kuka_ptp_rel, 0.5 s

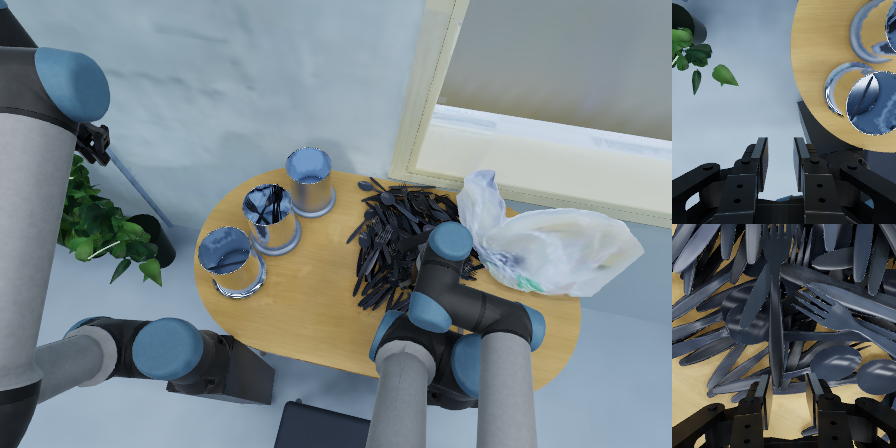R joints -198 -137 156 -111 -89 -42, 201 -226 91, 3 2 -100, 41 -91 0, 26. L joints -181 -113 94 -70 -90 10, 300 439 441, -2 0 -100, -18 -98 0, 20. Camera -109 -30 975, 48 2 -88, 5 -100 1

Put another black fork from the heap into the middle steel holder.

R: PTP_REL {A1 1.36, A2 1.67, A3 0.21, A4 -1.89, A5 -0.03, A6 1.35}
